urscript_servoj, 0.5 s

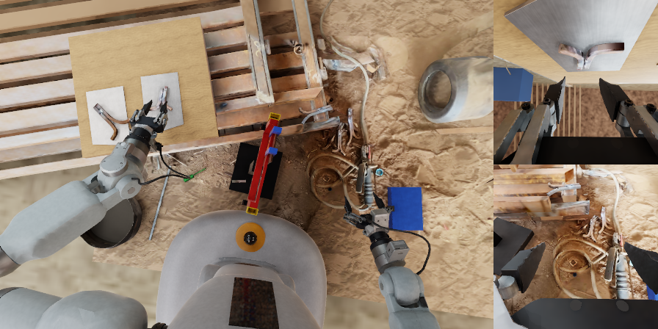R joints -118 50 42 114 33 -2 -7, 288 -333 263, 77 22 -60, 26 -97 -2, 92. L joints 61 -14 6 -119 99 -2 36, 478 336 362, 81 -1 -58, -1 100 -3, 42. Camera 258 37 1233, 8 1 -100, 13 -99 0
servoj([-2.0528, 0.8667, 0.7301, 1.9823, 0.5703, -0.0414, -0.1234]) # right
rq_move(0) # right
servoj([1.0570, -0.2512, 0.1122, -2.0687, 1.7354, -0.0325, 0.6364]) # left
rq_move(138) # left

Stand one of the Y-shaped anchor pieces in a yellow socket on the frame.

servoj([1.0529, -0.3023, 0.0834, -2.0416, 1.7687, -0.0961, 0.6511]) # left
rq_move(139) # left
